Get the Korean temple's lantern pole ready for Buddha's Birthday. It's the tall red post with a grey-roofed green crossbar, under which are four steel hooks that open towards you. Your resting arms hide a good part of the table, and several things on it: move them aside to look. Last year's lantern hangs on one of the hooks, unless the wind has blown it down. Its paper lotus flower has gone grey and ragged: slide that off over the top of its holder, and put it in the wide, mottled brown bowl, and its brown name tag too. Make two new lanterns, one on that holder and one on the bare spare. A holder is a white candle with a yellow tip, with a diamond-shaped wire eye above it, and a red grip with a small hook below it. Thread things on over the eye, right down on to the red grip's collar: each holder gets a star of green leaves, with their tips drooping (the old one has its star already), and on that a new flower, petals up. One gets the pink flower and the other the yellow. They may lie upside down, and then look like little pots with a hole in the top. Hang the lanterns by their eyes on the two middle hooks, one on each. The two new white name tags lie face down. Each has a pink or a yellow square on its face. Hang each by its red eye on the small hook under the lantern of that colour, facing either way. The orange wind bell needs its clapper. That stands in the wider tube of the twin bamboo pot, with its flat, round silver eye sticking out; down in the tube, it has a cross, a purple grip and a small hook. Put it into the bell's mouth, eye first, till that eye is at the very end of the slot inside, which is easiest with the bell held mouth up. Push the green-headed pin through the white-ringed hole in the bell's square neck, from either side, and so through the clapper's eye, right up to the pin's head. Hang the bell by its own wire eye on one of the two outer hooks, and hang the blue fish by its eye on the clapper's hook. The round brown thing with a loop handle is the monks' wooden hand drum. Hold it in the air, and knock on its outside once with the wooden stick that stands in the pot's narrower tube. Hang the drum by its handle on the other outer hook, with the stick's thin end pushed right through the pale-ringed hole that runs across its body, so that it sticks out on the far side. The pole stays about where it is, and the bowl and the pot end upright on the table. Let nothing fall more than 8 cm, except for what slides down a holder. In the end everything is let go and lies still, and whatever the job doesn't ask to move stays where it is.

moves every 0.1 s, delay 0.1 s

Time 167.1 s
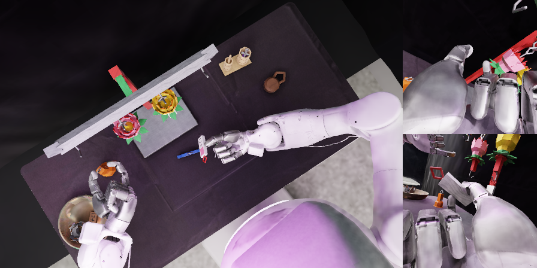C585 R499727255424438481546427550022e609681270 L433690239452480586587501549034e452668111

R490498503491505499490
R488497505491505499490
R487497505491505499490
R491498503493503499490
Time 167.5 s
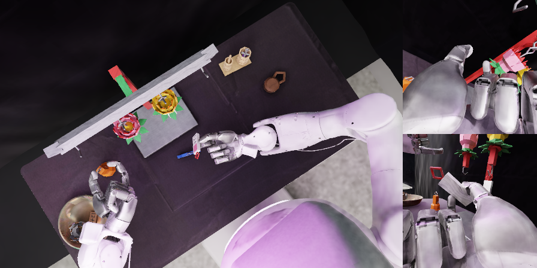C585 R495726257422438494549433556022e608682270 L433690239452480586587501549034e452668111

R491498502493503499490
R488498504492504499490
R488498504492504499490
R490498504493503499490
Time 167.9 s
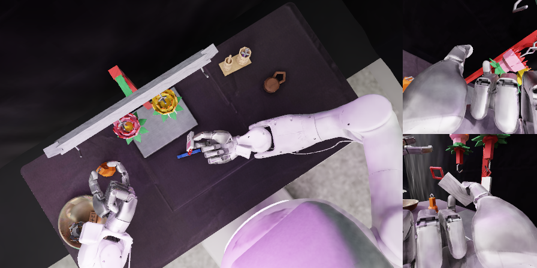C585 R490725259421439505551439560022e605684269 L433690239452480586587501549034e452668111

R489498504494503499490
R488498505493504499490
R488498505493504500490
R487499505493503500490
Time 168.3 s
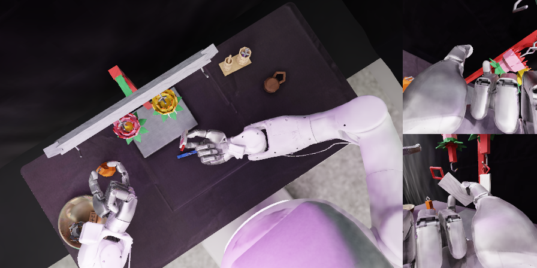C585 R485724261421441515554445564022e603685269 L433690239452480586587501549034e452668111

R492499502496502499490
R493499502496502499490
R489499505494503500490 Le502505499
R487498504493503500490 Le502506499
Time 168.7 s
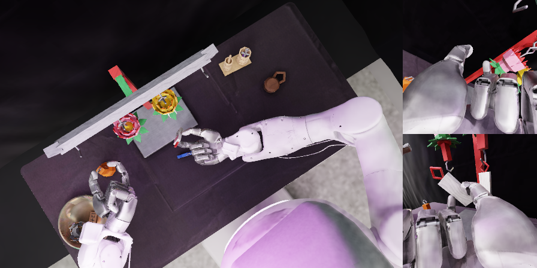C585 R481724262421443523556450566022e600686268 L433690239452480586587501549034e453669110

R487498504493503499490
R488498505494503499490
R493499503497502500490
R493500503497502500490
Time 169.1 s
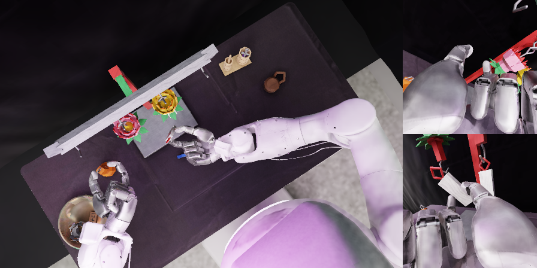C585 R476723264422446531558455568022e596688267 L433690239452480586587501549034e453670110

R489499505495503499490
R487499505494503499490
R487499505495503500490
R487499504495502500490
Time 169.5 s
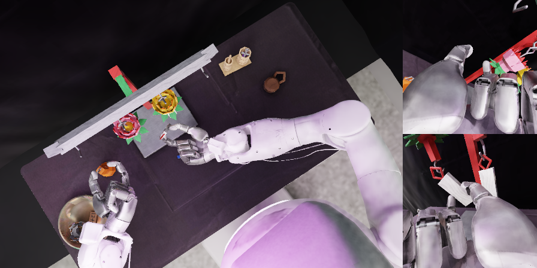C585 R471723266423449538561460568022e593689266 L433690239452480586587501549034e453670110

R491499503496502500490
R491499503496502500490
R488499505495502499490
R487499505495502499490
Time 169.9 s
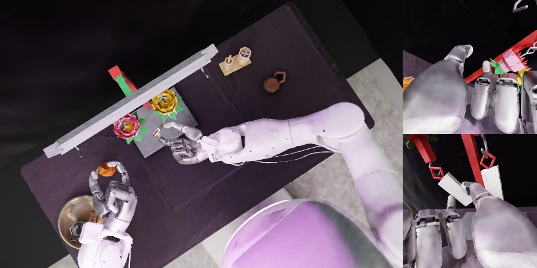C585 R466722268424452544563464569022e589690265 L433690239452480586587501549034e453670110

R488499505496503500490
R488499504496503500490
R489499504495502500490 Le502505499
R490500503496502500490 Le503506499
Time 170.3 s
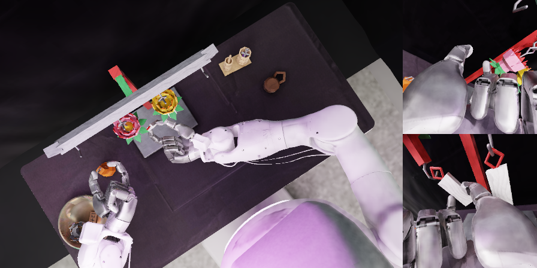C585 R461722270426456550565469569022e585691263 L433690239452480586587501549034e453670110

R494500502
R495500502498501500490
R494500503497501500490
R493499502497501499490
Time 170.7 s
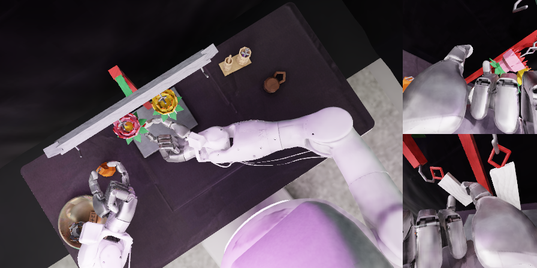C585 R458722271427458553567471569022e582692262 L433690239452480586587501549034e454671110

R493499502498501499490
R494500503498501500490
R495500502498501500490
R495500501498501500490
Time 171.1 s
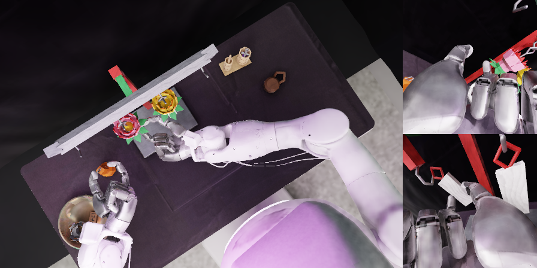C585 R456721272427459555567473569022e581692261 L433690239452480586587501549034e454671110

R496500502
R496500502498501500490
R496500502
R497500501
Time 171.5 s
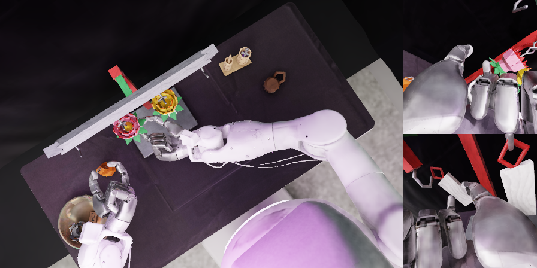C585 R454721273428461557568475568022e579692260 L433690239452480586587501549034e454672110

R497500501498501500490
R497500501 Le502505499
R497500501 Le503506499
R497500501499501500490
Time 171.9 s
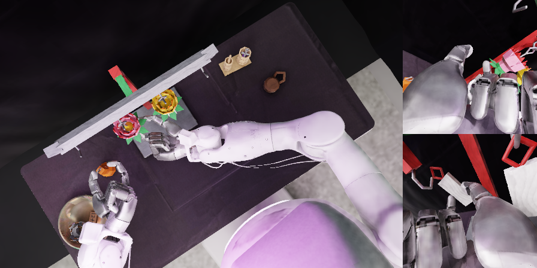C585 R453721273429462559569476568022e578692260 L433690239452480586587501549034e454673110

R497499501
R497500502498501499490
R497500502
R497500501
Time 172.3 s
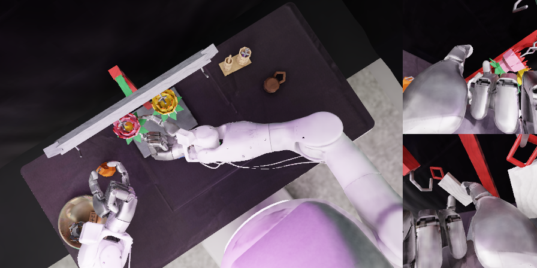C585 R452721274429463560570477568022e577692259 L433690239452480586587501549034e454673110

R498500501
hold
hold
hold
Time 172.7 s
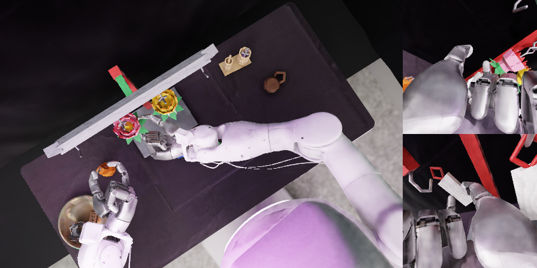C585 R451721274429464560570477568022e576692259 L433690239452480586587501549034e454673110

hold
R501500497
R502501494
R503501495
R503501496
R503502496
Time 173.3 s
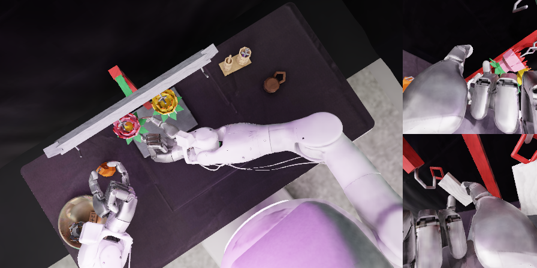C585 R452721272429464560570477568022e577693259 L433690239452480586587501549034e454673110

R503502495
R502501497
R502502498
R502503498
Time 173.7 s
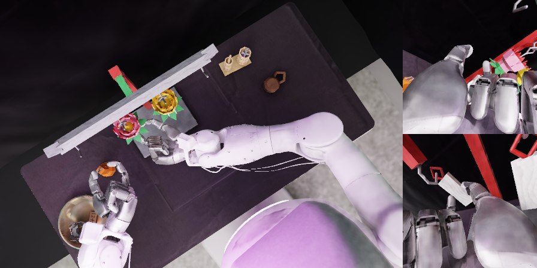C585 R453722270429464560570477568022e578693259 L433690239452480586587501549034e454673110

R502502497
R502502497
R501502499
R501501499
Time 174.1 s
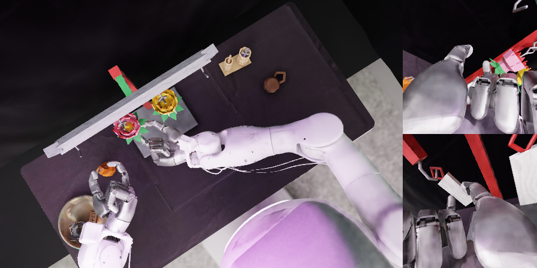C585 R454723269429464560570477568022e578694259 L433690239452480586587501549034e454673110

R502502498
R502502497
R502502497
R502502498
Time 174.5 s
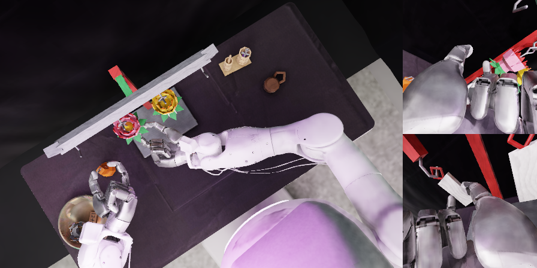C585 R454723268429464560570477568022e578694259 L433690239452480586587501549034e454673110

R501502499
R501502499
R501503499
R501503499
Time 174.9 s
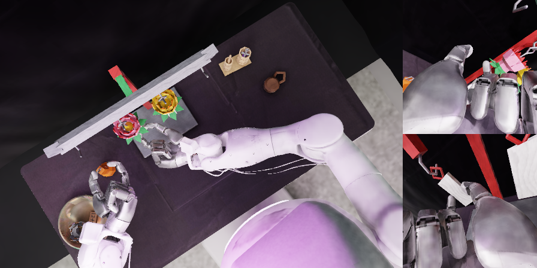C585 R455724268429464560570477568022e579695258 L433690239452480586587501549034e454673110

R501502498
hold
hold
hold
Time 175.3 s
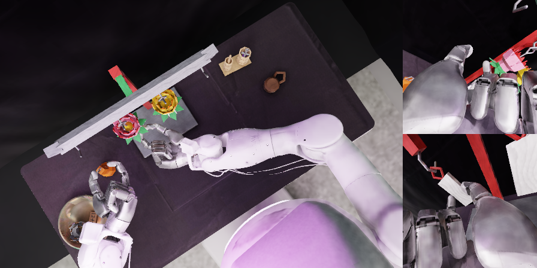C585 R455725267429464560570477568022e579695258 L433690239452480586587501549034e454673110

hold
R500500500499500500524
R500500500499500500524
R500501500500500500513
hold
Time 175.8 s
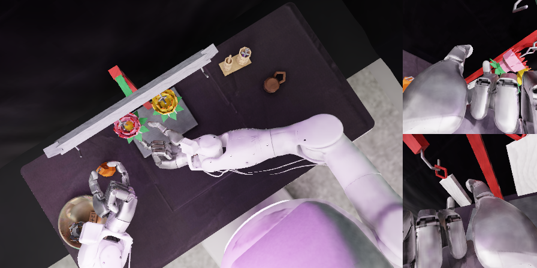C585 R455725267429464561570477568039e579695258 L433690239452480586587501549034e454673110

hold
hold
hold
hold
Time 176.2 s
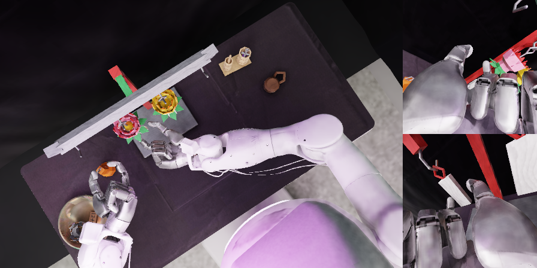C585 R455725267429464560570477568039e579695258 L433690239452480586587501549034e454673110

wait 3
R503493494
R507487488
R509484487
R510483486
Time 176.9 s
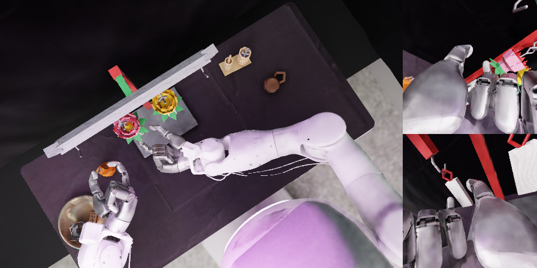C585 R457720263429464560569477568039e581694260 L433690239452480586587501549034e454673110

R506489492500500500487
R501495499500500500487
R500498501
hold
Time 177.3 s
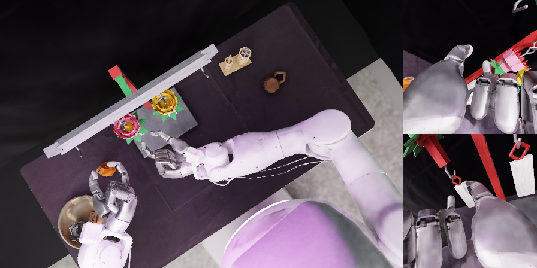C585 R459717261429464560569477568028e583694261 L433690239452480586587501549034e454673110

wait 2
R501499500501500500500e501500501
R502498500505498499500e503498503
R504497501512495498500e506494506
R507498501517493496500e509492508
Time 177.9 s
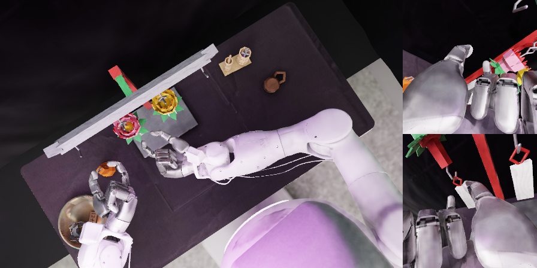C585 R460716261426459554567470568028e585692262 L433690239452480586587501549034e454673110

R510499501520491495500e512490510
R513501503524490493500e514487511
R515503504527490491500e516486511
R519507506529490490500e518485511
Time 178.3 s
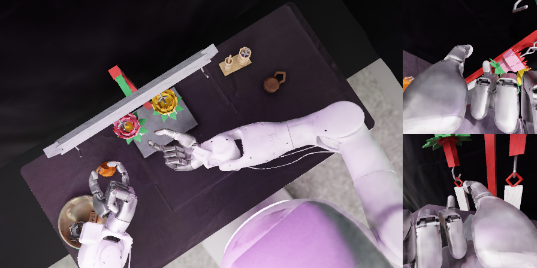C585 R465717261415453525552439561028e591687267 L433690239452480586587501549034e454673110

R522510510530491489500e519483511
R525512514531492488500e520483510
R527514517531493488500e521483508
R528514520530494488500e521484507
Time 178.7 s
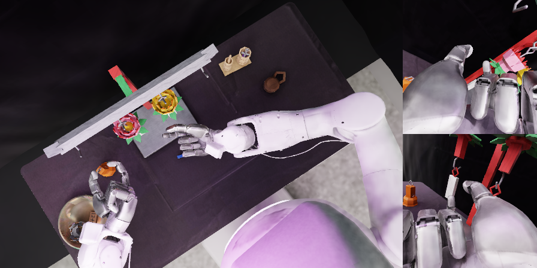C585 R475722266407465493532410529028e600680271 L433690239452480586587501549034e454673110

R528513523529496488500e521484505
R528511525527497489500e519485504
R526508524524498490500e518487503
R523506521520499491500e516489502
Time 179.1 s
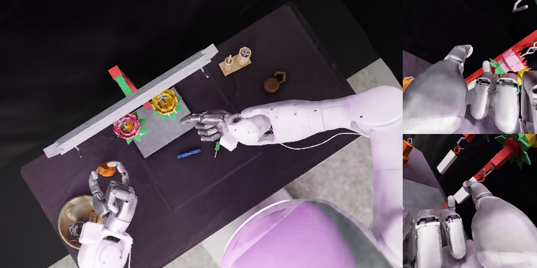C585 R487727276403488478515402490028e608674273 L433690239452480586587501549034e454673110

R519504518516499493500e513491501
R514502514512500495500e509494500
R508501508507500497500e505497500
R503501503e502499500
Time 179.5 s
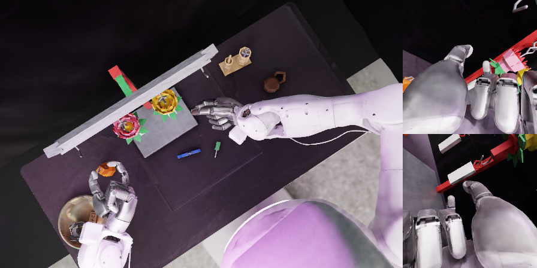C585 R493728282403500476507404472028e612671273 L433690239452480586587501549034e454673110

hold
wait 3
R500499500e500500500
R499498501503498500500e499498501
R498497502507495500500e497497501
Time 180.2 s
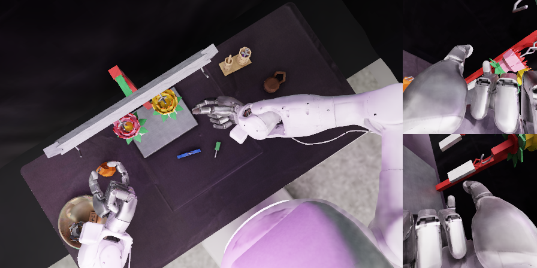C585 R493728283404501473508406468028e612670274 L433690239452480586587501549034e454673110

R497497503511493500500e496495502
R496496504514491499500e495494502
R496496505516490498500e494492502
R498497505518488498500e494490503
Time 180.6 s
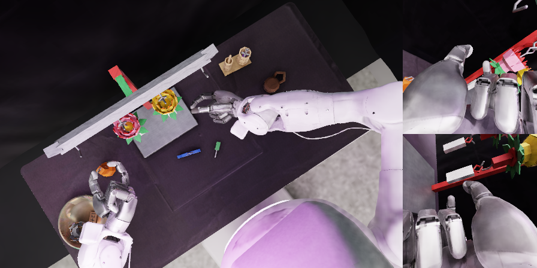C585 R492727284408509463511413452028e610667274 L433690239452480586587501549034e454673110

R499498506520486497500e493489503
R501501507521485494500e493488503
R503503509522484493500e493487503
R505504512524484492500e492486502
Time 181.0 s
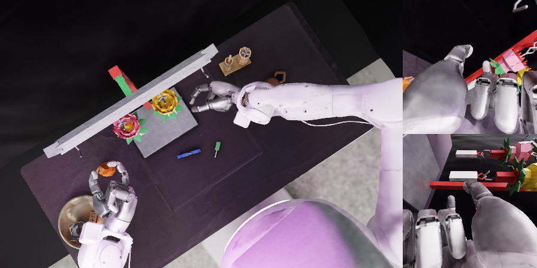C585 R493728288422534448521435427028e607661275 L433690239452480586587501549034e454673110

R508506515525484490500e493486502
R511508519524485488500e493485502
R514508523524486486500e493485501
R517507527524486486500e494485501
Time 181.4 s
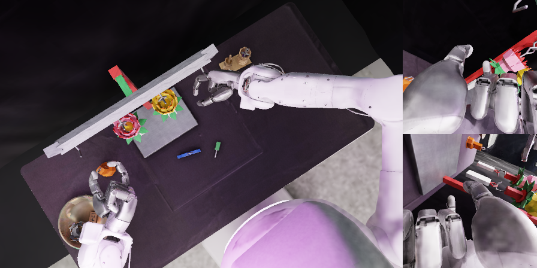C585 R498731296441564450529458414028e604656276 L433690239452480586587501549034e454673110

R520506531524487485500e494485500
R521503533523489485500e495485500
R521500535521491485500e495486500
R521498535519492485500e495488499
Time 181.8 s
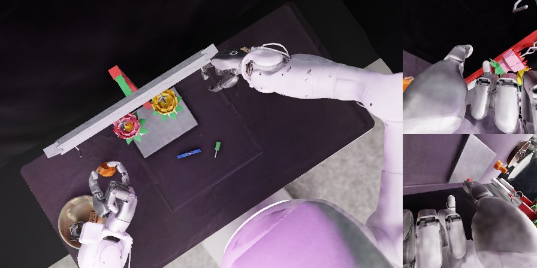C585 R507733310467589469538483409028e602649276 L433690239452480586587501549034e454673110

R519496533517494487500e496489499
R517495529515495489500e497491499
R515495524512496491500e498492499
R511495518508498494500e499494499
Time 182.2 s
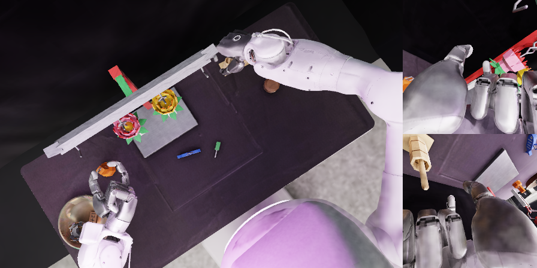C585 R516731324486599490544497410028e600645276 L433690239452480586587501549034e454673110

R506496510505499496500e499497500
R502499503e500499500
hold
hold
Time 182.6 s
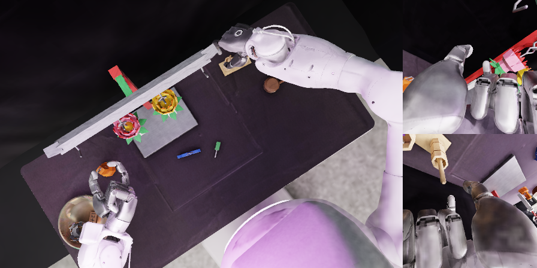C585 R517730326489599493544499410028e600644276 L433690239452480586587501549034e454673110

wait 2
R502503501
R503506503
R503506503
R503505502
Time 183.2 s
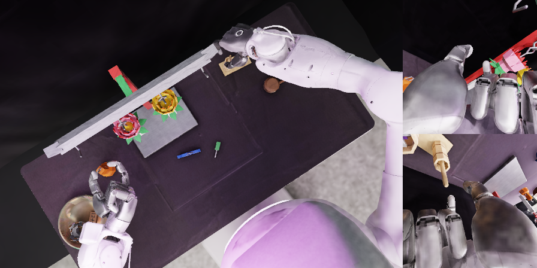C585 R518732327489599493544499410028e600645276 L433690239452480586587501549034e454673110

R503505503
R502503502
R502502501
R502503501499499500500
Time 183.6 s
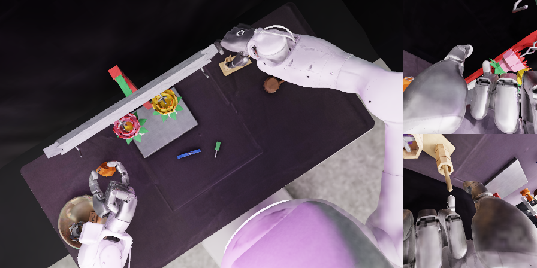C585 R519734328489599493544499410028e600646276 L433690239452480586587501549034e454673110

R502504501
R502504501
R502503501
R501502501
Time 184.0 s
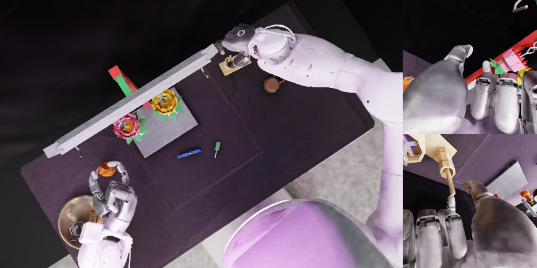C585 R520735328489599492545498411028e600647276 L433690239452480586587501549034e454673110

R502502501
R501502501
R501502501
R501502501
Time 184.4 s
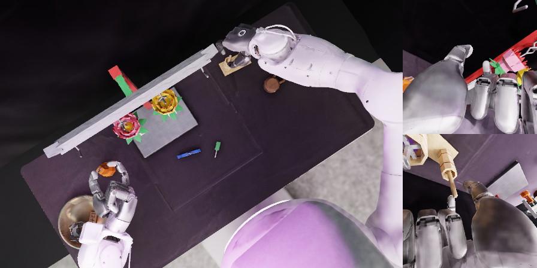C585 R520736329489599492545498411028e600648276 L433690239452480586587501549034e454673110

R502503501
R502503501
R502502501
R502502501
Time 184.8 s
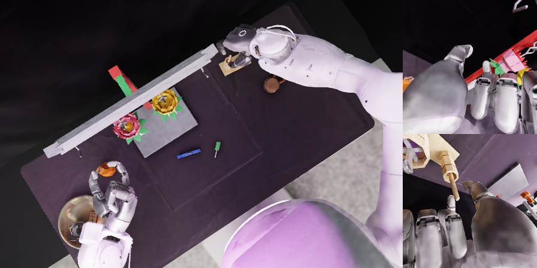C585 R521737329489599492545498411028e600649276 L433690239452480586587501549034e454673110

R501503501
R501502501500500500487
R500500500500500500487
hold
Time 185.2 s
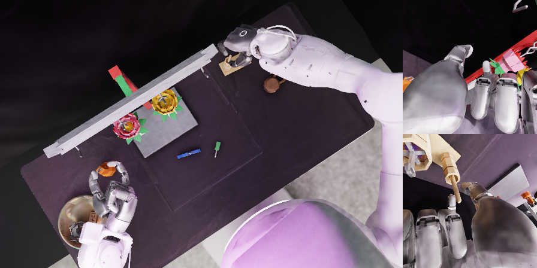C585 R522738329489599492545498411015e600649276 L433690239452480586587501549034e454673110

hold
hold
hold
R500500500500500500485
R500500500500500500485
